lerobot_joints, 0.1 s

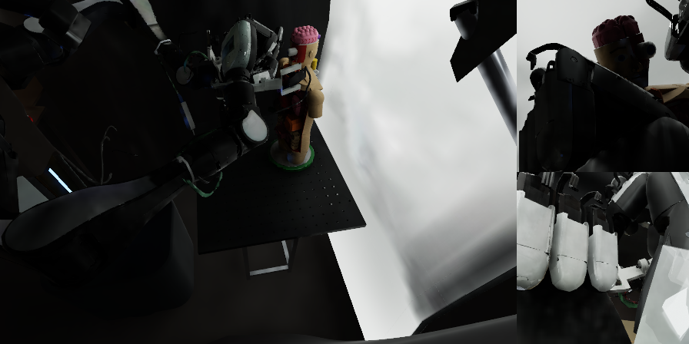R joints -4 -64 70 -53 60 -62, 503 -10 348, 28 72 -64, 18 -69 -70, 0, tips 52 90 70, 52 66 74, 28 80 14, 41 79 -2, 54 79 -14. L joints 23 -65 52 142 51 68, 519 128 363, 72 63 30, 66 -75 0, 76, tips 35 -126 76, 36 -24 81, 23 -73 15, 37 -72 0, 52 -72 -12. Camera 352 -564 630, 14 64 -76, 97 -23 -2
{"right_j1.pos": -4.2, "right_j2.pos": -63.6, "right_j3.pos": 70.2, "right_j4.pos": -52.6, "right_j5.pos": 60.4, "right_j6.pos": -61.9, "right_grip.pos": 0, "right_thumb_x.pos": 51.7, "right_thumb_y.pos": 90.2, "right_thumb_z.pos": 69.5, "right_index_x.pos": 51.9, "right_index_y.pos": 66.0, "right_index_z.pos": 73.6, "right_middle_x.pos": 27.6, "right_middle_y.pos": 80.0, "right_middle_z.pos": 14.3, "right_ring_x.pos": 40.7, "right_ring_y.pos": 78.9, "right_ring_z.pos": -1.8, "right_little_x.pos": 54.1, "right_little_y.pos": 78.8, "right_little_z.pos": -14.1, "left_j1.pos": 22.8, "left_j2.pos": -65.3, "left_j3.pos": 52.4, "left_j4.pos": 141.8, "left_j5.pos": 50.7, "left_j6.pos": 67.6, "left_grip.pos": 77, "left_thumb_x.pos": 35.1, "left_thumb_y.pos": -126.3, "left_thumb_z.pos": 76.3, "left_index_x.pos": 36.3, "left_index_y.pos": -23.7, "left_index_z.pos": 80.5, "left_middle_x.pos": 23.3, "left_middle_y.pos": -72.7, "left_middle_z.pos": 15.0, "left_ring_x.pos": 37.4, "left_ring_y.pos": -72.3, "left_ring_z.pos": 0.4, "left_little_x.pos": 52.5, "left_little_y.pos": -72.2, "left_little_z.pos": -12.1}

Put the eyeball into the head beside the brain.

{"right_j1.pos": -3.0, "right_j2.pos": -62.3, "right_j3.pos": 67.6, "right_j4.pos": -58.1, "right_j5.pos": 57.1, "right_j6.pos": -66.2, "right_grip.pos": 0, "right_thumb_x.pos": 51.8, "right_thumb_y.pos": 91.1, "right_thumb_z.pos": 69.9, "right_index_x.pos": 52.0, "right_index_y.pos": 65.5, "right_index_z.pos": 73.8, "right_middle_x.pos": 27.7, "right_middle_y.pos": 80.0, "right_middle_z.pos": 14.3, "right_ring_x.pos": 40.7, "right_ring_y.pos": 78.9, "right_ring_z.pos": -1.8, "right_little_x.pos": 54.1, "right_little_y.pos": 78.8, "right_little_z.pos": -14.1, "left_j1.pos": 22.8, "left_j2.pos": -65.3, "left_j3.pos": 52.4, "left_j4.pos": 141.8, "left_j5.pos": 50.7, "left_j6.pos": 67.6, "left_grip.pos": 82, "left_thumb_x.pos": 35.3, "left_thumb_y.pos": -125.5, "left_thumb_z.pos": 76.4, "left_index_x.pos": 36.3, "left_index_y.pos": -23.7, "left_index_z.pos": 80.5, "left_middle_x.pos": 23.3, "left_middle_y.pos": -72.7, "left_middle_z.pos": 15.0, "left_ring_x.pos": 37.4, "left_ring_y.pos": -72.3, "left_ring_z.pos": 0.4, "left_little_x.pos": 52.5, "left_little_y.pos": -72.2, "left_little_z.pos": -12.1}
